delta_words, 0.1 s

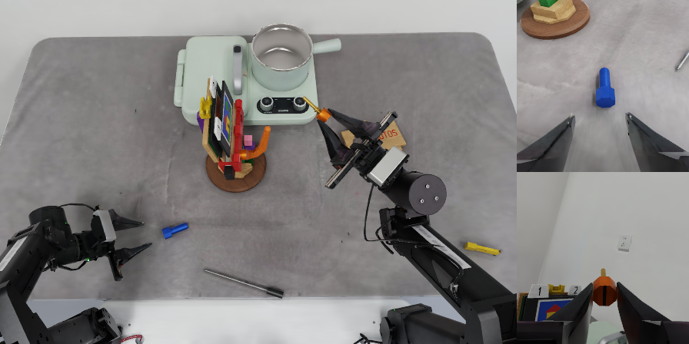R 121 540 347, -74 -36 57, 66 -25 71, 22. L -257 824 223, 73 59 34, 41 2 -91, 46. Camera 873, 0 91 42, 100 0 0

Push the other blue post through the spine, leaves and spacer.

R right 0 tipaway 0 close 22 L right 1 near 5 tipnear 1 open 1
